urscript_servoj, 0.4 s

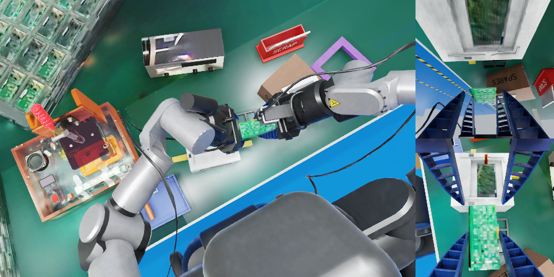R joints -35 -92 66 -120 77 -26 33, 270 -218 142, 16 54 -82, 96 -27 1, 48. L joints -54 12 -48 -87 62 79 -49, 287 -158 157, -13 -49 -86, 96 -27 1, 60. Camera 179 2 1071, 14 -8 -99, -49 -87 0
servoj([-0.6081, -1.6094, 1.1572, -2.0969, 1.3397, -0.4473, 0.5826]) # right
rq_move(135) # right
servoj([-0.9373, 0.2011, -0.8291, -1.5125, 1.0780, 1.3870, -0.8557]) # left
rq_move(106) # left

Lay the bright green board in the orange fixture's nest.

rq_move(242) # right
servoj([-0.9686, 0.1874, -0.8905, -1.4663, 1.0826, 1.3412, -0.8879]) # left
